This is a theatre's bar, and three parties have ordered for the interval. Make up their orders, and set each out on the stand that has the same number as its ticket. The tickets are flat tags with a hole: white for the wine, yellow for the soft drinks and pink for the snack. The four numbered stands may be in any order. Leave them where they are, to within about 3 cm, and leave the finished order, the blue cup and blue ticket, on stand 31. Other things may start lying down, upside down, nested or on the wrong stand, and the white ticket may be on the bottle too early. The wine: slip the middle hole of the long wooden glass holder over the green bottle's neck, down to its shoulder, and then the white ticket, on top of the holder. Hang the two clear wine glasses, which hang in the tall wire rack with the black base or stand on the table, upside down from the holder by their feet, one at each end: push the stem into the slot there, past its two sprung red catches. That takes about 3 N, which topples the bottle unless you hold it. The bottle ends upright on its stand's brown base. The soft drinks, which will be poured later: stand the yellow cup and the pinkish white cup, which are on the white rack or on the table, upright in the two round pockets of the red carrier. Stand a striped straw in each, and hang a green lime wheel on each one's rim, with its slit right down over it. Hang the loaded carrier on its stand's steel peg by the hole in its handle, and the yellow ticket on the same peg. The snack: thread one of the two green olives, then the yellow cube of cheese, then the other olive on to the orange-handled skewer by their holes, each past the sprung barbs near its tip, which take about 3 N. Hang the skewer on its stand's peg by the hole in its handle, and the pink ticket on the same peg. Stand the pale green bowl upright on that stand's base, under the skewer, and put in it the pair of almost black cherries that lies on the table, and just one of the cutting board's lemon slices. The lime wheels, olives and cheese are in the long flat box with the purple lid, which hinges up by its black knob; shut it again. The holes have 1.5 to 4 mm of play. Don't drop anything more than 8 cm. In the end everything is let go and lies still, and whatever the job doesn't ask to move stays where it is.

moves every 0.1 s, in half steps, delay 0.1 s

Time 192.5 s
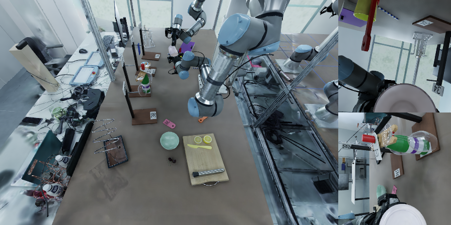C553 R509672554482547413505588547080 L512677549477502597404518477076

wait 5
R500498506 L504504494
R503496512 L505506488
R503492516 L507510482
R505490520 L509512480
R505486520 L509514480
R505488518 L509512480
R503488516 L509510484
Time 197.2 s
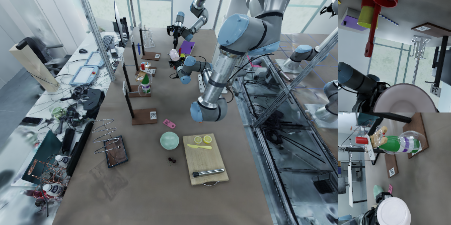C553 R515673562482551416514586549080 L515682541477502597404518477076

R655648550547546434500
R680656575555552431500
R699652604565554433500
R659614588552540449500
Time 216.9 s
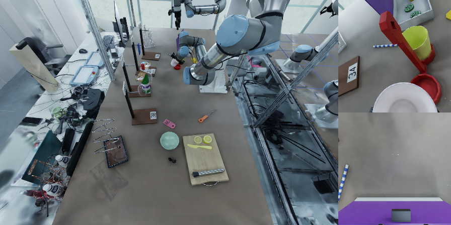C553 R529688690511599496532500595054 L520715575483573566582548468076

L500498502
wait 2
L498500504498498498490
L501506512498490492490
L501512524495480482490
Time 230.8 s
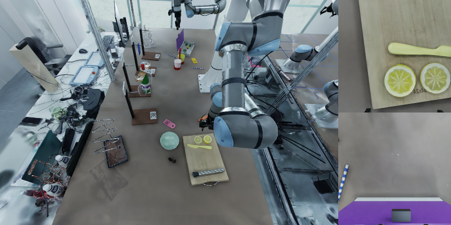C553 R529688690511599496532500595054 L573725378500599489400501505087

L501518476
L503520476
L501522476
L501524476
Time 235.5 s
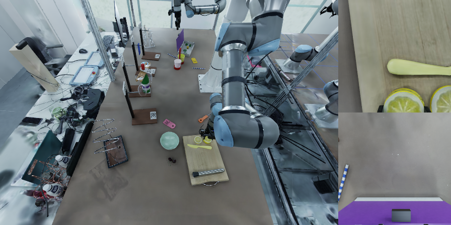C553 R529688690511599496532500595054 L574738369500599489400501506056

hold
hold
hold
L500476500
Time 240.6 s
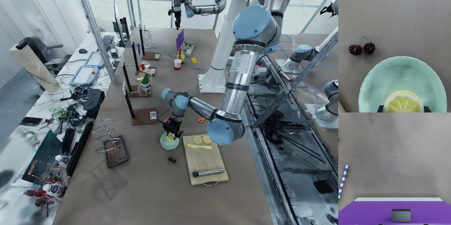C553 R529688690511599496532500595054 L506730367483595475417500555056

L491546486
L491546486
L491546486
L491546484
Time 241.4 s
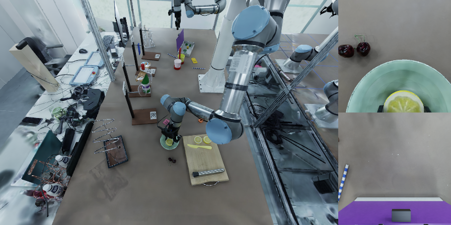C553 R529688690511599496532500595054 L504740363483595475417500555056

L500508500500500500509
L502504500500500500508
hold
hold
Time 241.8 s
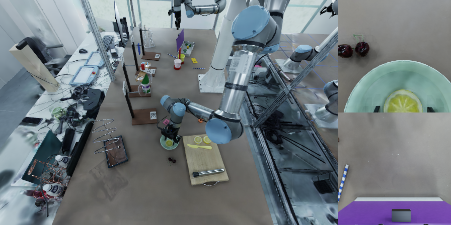C553 R529688690511599496532500595054 L504741363483595475416500555065

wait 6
L502474508
L507450514
L515408525
L522374533
L524366535
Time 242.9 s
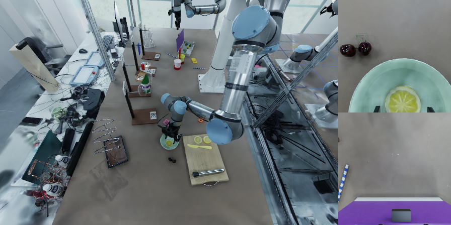C553 R529688690511599496532500595054 L505736364483595475417500555065

L522370535
L517404525
L511436515
L506464508
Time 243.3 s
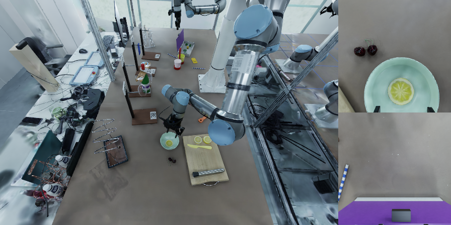C553 R529688690511599496532500595054 L507721368483595475417500555065

L502482504
L502492502
L500496500
hold
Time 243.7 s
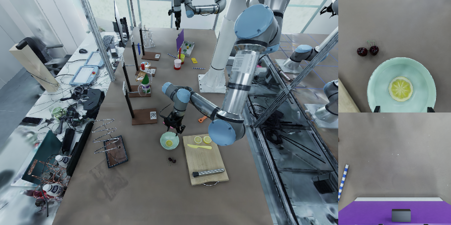C553 R529688690511599496532500595054 L508718369483595475417500555065

hold
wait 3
L494502450
L489504354
L492502304
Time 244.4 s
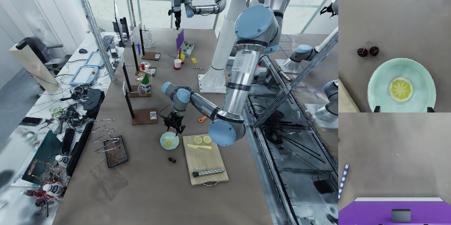C553 R529688690511599496532500595054 L508718367483595475416500555065

L495502326
L500500376
L502500428
L502500464
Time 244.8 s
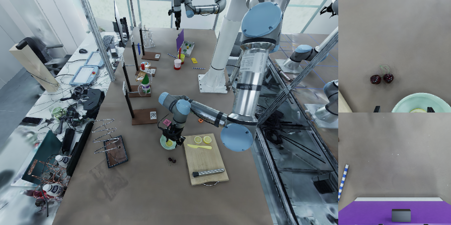C553 R529688690511599496532500595054 L507718347483595475416500555065

L501502484
L502502492
hold
hold
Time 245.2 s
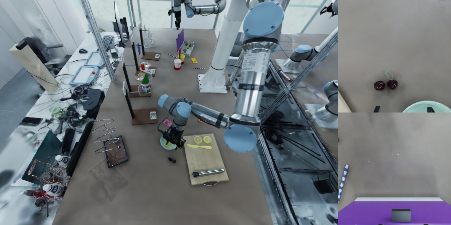C553 R529688690511599496532500595054 L507718344483595475416500555065

hold
L507530490506490498500
L524584467516470491500
L536610452519458489500
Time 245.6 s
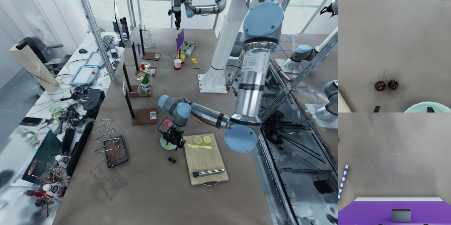C553 R529688690511599496532500595054 L507719344484595475416500554065

L532598458517464489500
L524570469512474491500
L515540483508486496500
L508520492504492498500
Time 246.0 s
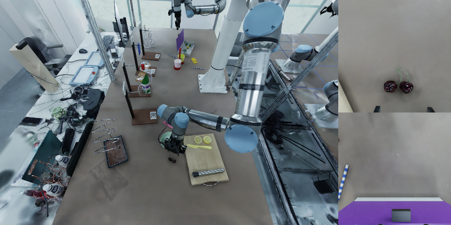C553 R529688690511599496532500595054 L510730339491598480409500541065

L504508498
L502504500
hold
hold
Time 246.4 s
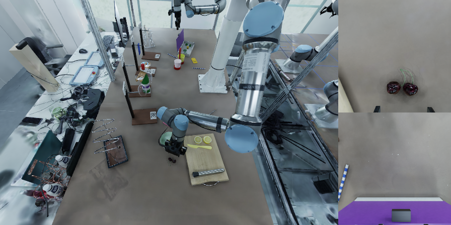C553 R529688690511599496532500595054 L511732338492598481408500539065

hold
hold
L496508494500504500506
L493516486500506500506
L491520480500508500506
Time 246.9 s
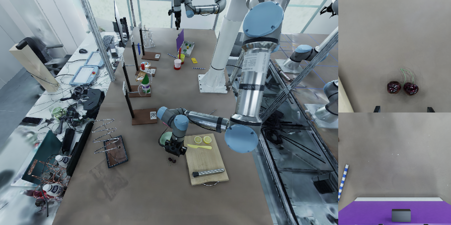C553 R529688690511599496532500595054 L511732338492598481408500539065

L489528477500510500506
L489532475500510500500
L487536475500510500500
L487538475500508500500
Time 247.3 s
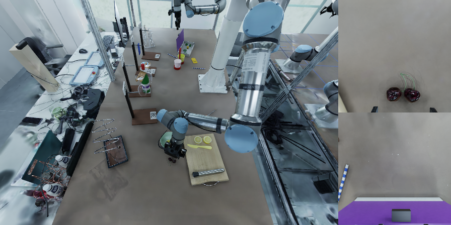C553 R529688690511599496532500595054 L510736335492598481409500542071

L487534477500508500500
L489536483
L491538484
L493540488
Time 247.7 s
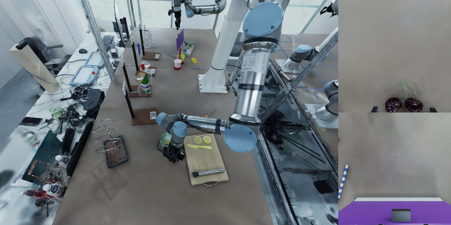C553 R529688690511599496532500595054 L509740332491598482411501545071

L494532492500500502460
L496522496500500502460
L496512498500500502460
L498506500
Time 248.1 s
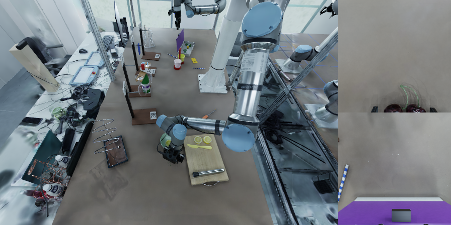C553 R529688690511599496532500595054 L509744331491598482411500545065

L498502500500500500460
L498500500500500500460
L498496500500500500460
L500496500500500500460
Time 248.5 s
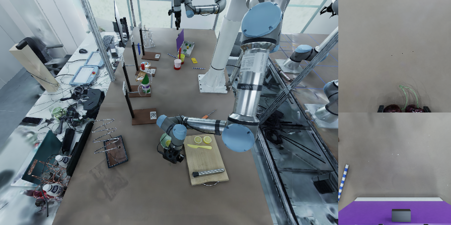C553 R529688690511599496532500595054 L509744331491598482411500545056

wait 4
L498476498
L498454500
L498416508
L497386518
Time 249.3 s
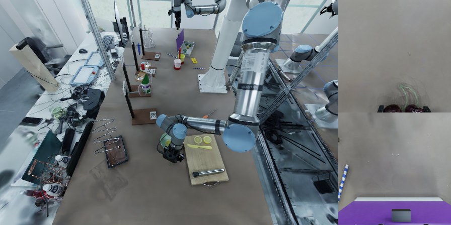C553 R529688690511599496532500595054 L508741331491598482411500545056

L494370542
L491364565
L490380573
L488396575
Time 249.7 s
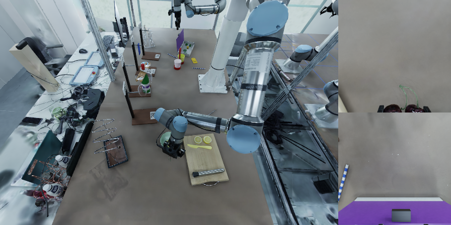C553 R529688690511599496532500595054 L508727335491598482411500545056

L491428557
L494454538
L495476522
L497488512
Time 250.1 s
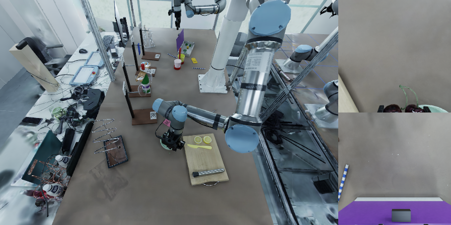C553 R529688690511599496532500595054 L507717342491598482411500545056

L498496506
hold
L500504498
L500504496
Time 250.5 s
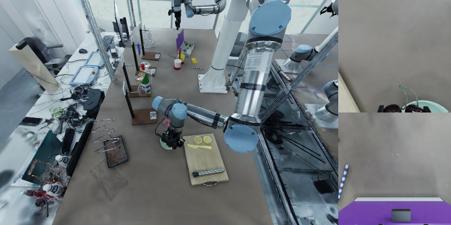C553 R529688690511599496532500595054 L507715344491598482411500545056

L500504496
L500504496
L502504496
L502502496
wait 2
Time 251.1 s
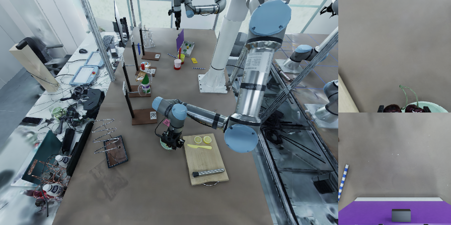C553 R529688690511599496532500595054 L506716344491598482411500545056

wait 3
L497510528494504500490
L493536592486512505490
L496560660480522509490
L501564680483524513490
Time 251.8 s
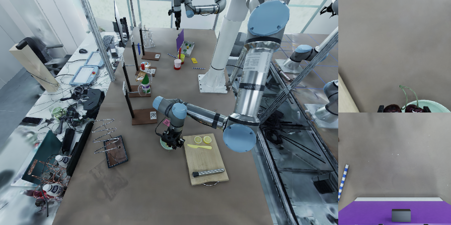C553 R529688690511599496532500595054 L506718347490597479412501547056

L503552648487520511490
L507534602492512508490
L505518558496506504490
L502508532
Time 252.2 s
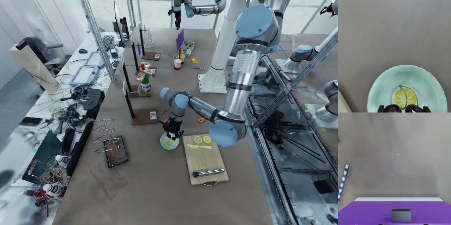C553 R529688690511599496532500595054 L507724364484595474416501554056

L501504516
L498502510
L498500506
hold
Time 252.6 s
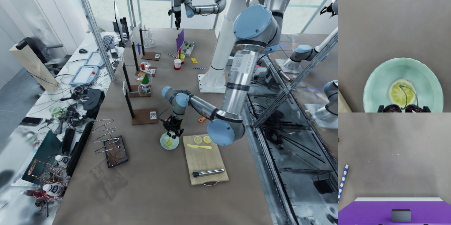C553 R529688690511599496532500595054 L507725367484595474416500555056

hold
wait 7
L500512494
L496524490
L495532488
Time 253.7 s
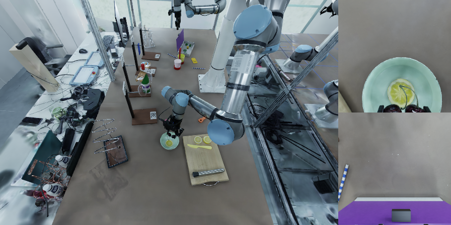C553 R529688690511599496532500595054 L507725367483595474416500555056

L493538486
L493542486
L491544484
L491546484
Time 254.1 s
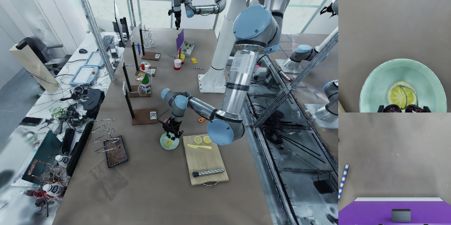C553 R529688690511599496532500595054 L506729366484595474416500554056

L489546487
L489546487
L489546487
L489544489
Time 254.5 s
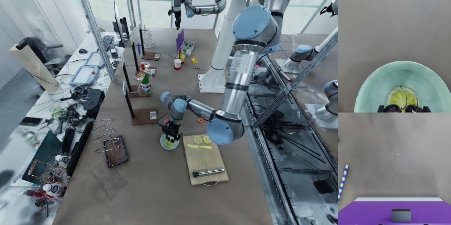C553 R529688690511599496532500595054 L505734364484595474416500554056

L494534492500502500514
L496522496500502500509
L498514498500502500509
L498508500500500500509
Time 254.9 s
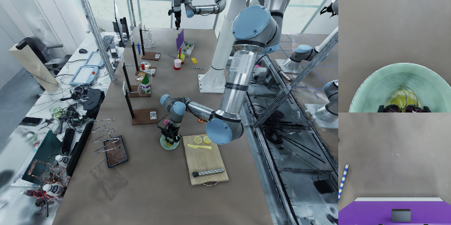C553 R529688690511599496532500595054 L504738362483595474416500555056

L500504502500500500508
hold
hold
hold
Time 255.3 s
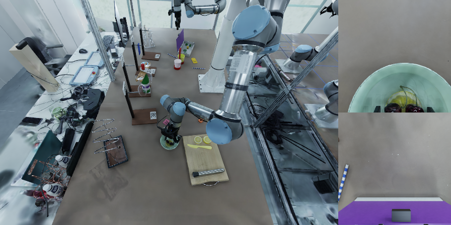C553 R529688690511599496532500595054 L504739362483595474416500555065

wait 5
L502478506
L507456512
L513418521
L519388527
L521382529
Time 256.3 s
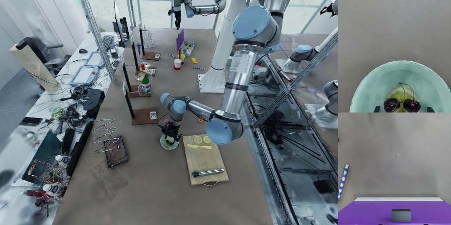C553 R529688690511599496532500595054 L504735364483595474416500555065

L521386529
L515416519
L511444511
L506468506
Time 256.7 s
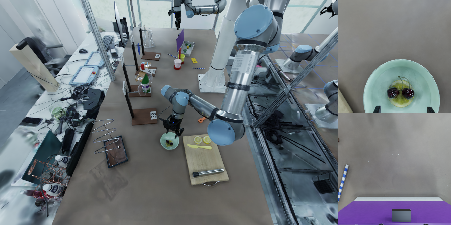C553 R529688690511599496532500595054 L507722367483595474416500555065

L504484502
L502492500
L502496498
hold
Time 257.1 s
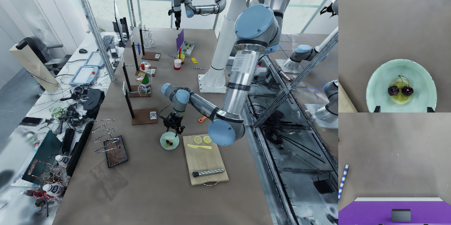C553 R529688690511599496532500595054 L507719368483595474416500555065

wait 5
L500504498504500502500
L505514486510500502500
L515524471522500505500
L526532457532502506500
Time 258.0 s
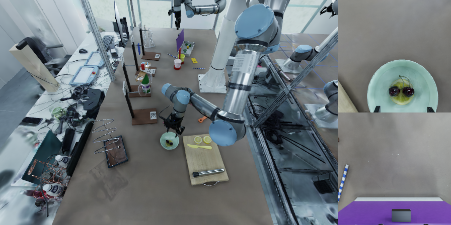C553 R529688690511599496532500595054 L507719367483595476416499555065

L537534448542502508500
L549530444550504508500
L559520445552506507500
L564508451550508508500
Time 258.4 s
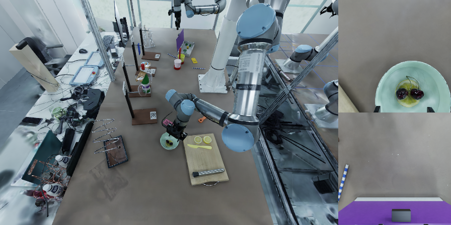C553 R529688690511599496532500595054 L511724361480598491417488554065

L562498461544508506500
L551492473534506504500
L535492484522504503500
L522494491514502501500
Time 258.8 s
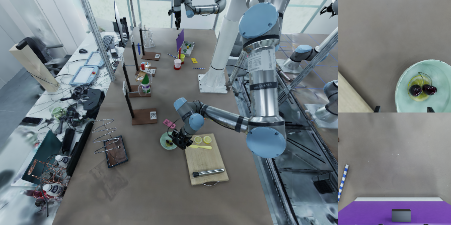C553 R529688690511599496532500595054 L518724356478597510419476553065

L512496495508502502500
L506498498
L502500500
hold
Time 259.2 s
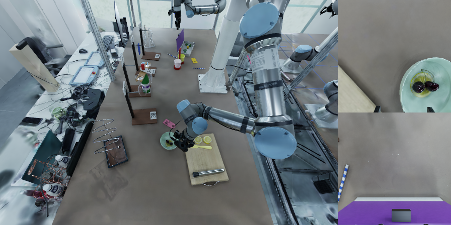C553 R529688690511599496532500595054 L520724355477596515420473553065

hold
hold
hold
L496510498500500500465
